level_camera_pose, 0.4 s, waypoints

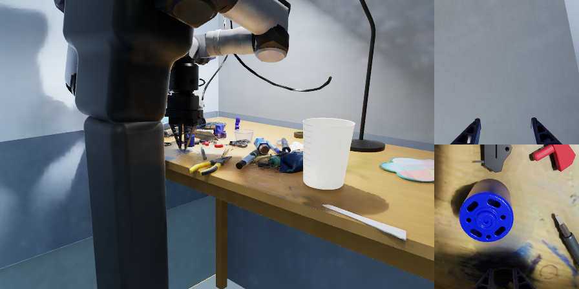R -99 262 1067, 0 100 0, 91 0 -41, 17. L -28 9 1466, 58 14 81, -76 -28 59, 42. Camera 277, 0 24 97, 100 0 0
R475565517500600500591500459017 L493502616558514581424472559042

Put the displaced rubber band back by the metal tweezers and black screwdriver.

R485560512500600500591500459013 L493502617557514581424473559042
